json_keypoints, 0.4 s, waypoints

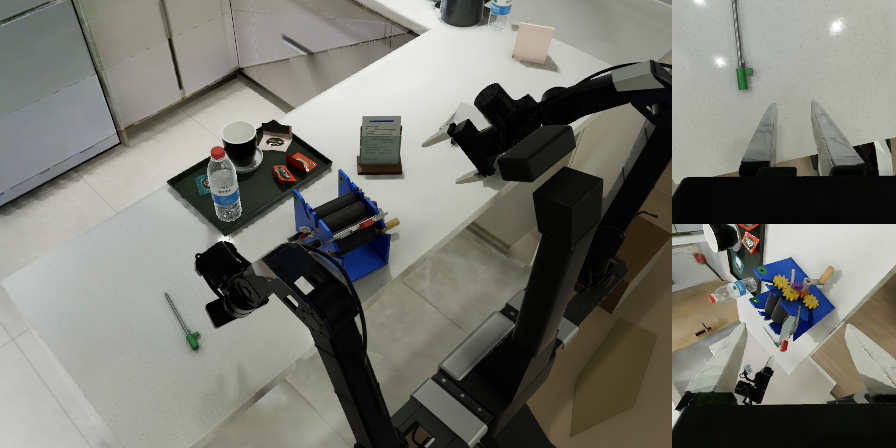R 306 -165 251, 63 28 -72, -68 -25 -69, 98. L 397 329 121, 48 -10 -87, -20 -98 0, 32. Camera -235 649 1148, 48 -45 -75, -69 -73 0
{"right": {"points": [230.5, -199.2, 337.9, 346.0, -150.2, 291.7, 266.4, -180.1, 210.6]}, "left": {"points": [339.4, 340.9, 224.9, 392.2, 303.4, 120.6, 402.8, 354.6, 120.6]}}

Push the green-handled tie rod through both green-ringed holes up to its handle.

{"right": {"points": [230.3, -199.1, 337.7, 346.1, -150.0, 291.8, 265.8, -180.1, 210.0]}, "left": {"points": [366.7, 420.4, 193.4, 417.6, 383.3, 87.9, 427.8, 435.6, 87.8]}}
